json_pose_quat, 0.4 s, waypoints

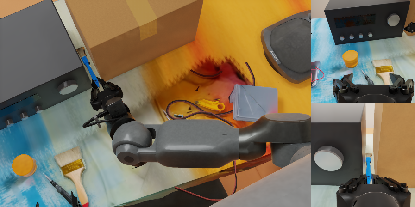R 555 0 45, 83 5 -56, 6 -100 -1, 14. L 283 225 99, 79 -10 -61, -14 -99 -2, 89. Camera 125 16 1120, 26 -13 -96, -45 -90 0
{"right": {"position": [0.555, 0.000, 0.045], "rotation": [0.017, -0.882, -0.024, -0.471], "gripper": 0.014}, "left": {"position": [0.283, 0.225, 0.099], "rotation": [0.021, 0.895, -0.069, 0.441], "gripper": 0.089}}

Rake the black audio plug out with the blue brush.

{"right": {"position": [0.520, -0.001, 0.043], "rotation": [0.016, -0.882, -0.025, -0.471], "gripper": 0.000}}
